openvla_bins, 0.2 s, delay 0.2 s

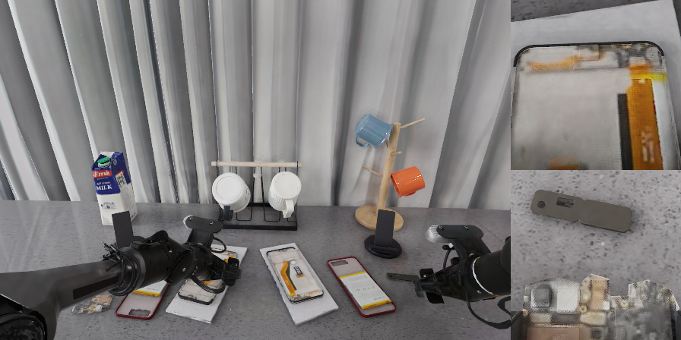R 344 218 552, -4 49 87, 100 -4 7, 66. L -94 217 666, 20 37 91, 96 12 -26, 88. Camera 476, 0 -92 -39

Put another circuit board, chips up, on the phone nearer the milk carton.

128 128 128 128 128 128 155 124 116 109 126 127 129 228
